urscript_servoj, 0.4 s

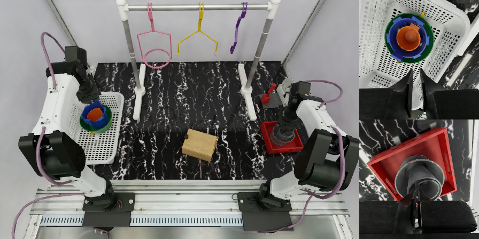R joints -18 90 62 -44 9 -4, 283 -422 83, 26 -23 -94, -28 -95 16, 4. L joints 7 95 95 -65 -11 -15, 353 375 207, 40 23 -89, 43 -90 -5, 10. Camera -119 10 850, 51 2 -86, 0 -100 -2
servoj([-0.3117, 1.5623, 1.0807, -0.7692, 0.1498, -0.0745]) # right
rq_move(244) # right
servoj([0.1188, 1.6563, 1.6548, -1.1289, -0.1843, -0.2689]) # left
rq_move(225) # left

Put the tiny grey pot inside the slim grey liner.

servoj([-0.3135, 1.5622, 1.0743, -0.7580, 0.1411, -0.0774]) # right
rq_move(207) # right
